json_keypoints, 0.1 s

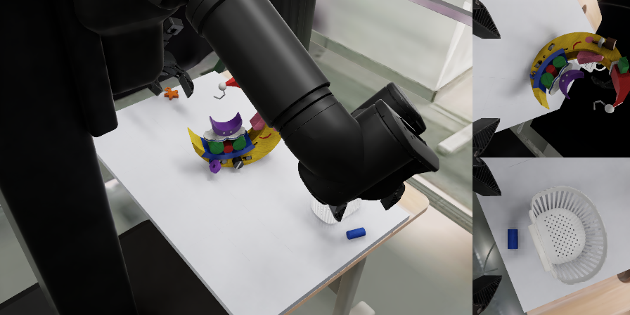R 329 -332 77, 5 14 -99, 93 -36 0, 108. L 230 249 97, -16 -91 -37, -88 -4 47, 108. Camera -320 -720 898, 45 58 -68, 79 -61 0
{"right": {"points": [322.8, -348.8, 196.0, 269.7, -309.4, 77.2, 388.9, -354.8, 77.4]}, "left": {"points": [248.9, 358.7, 142.1, 173.8, 246.4, 127.4, 286.3, 251.5, 67.4]}}

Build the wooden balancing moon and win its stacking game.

{"right": {"points": [323.8, -349.7, 189.1, 270.2, -311.1, 70.4, 389.2, -356.3, 70.2]}, "left": {"points": [249.1, 358.9, 142.3, 174.1, 246.6, 127.6, 286.6, 251.7, 67.7]}}
